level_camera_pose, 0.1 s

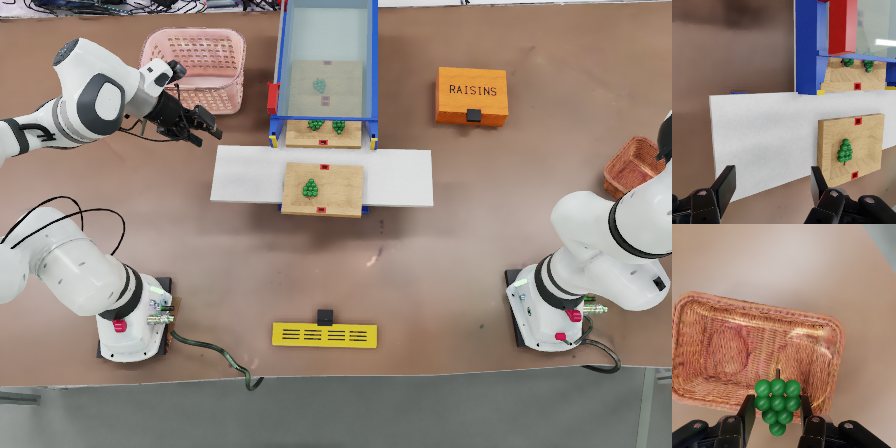R 911 1039 562, 0 100 0, 82 -1 -57, 40. L -315 1000 627, 53 85 -2, 85 -53 -3, 66. Camera 1267, -1 93 38, 100 1 0
R728760391500600500582499443040 L421750407553585498585447497066

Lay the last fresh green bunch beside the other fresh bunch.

R723759399500600500583499444040 L421750407553585498585447497065
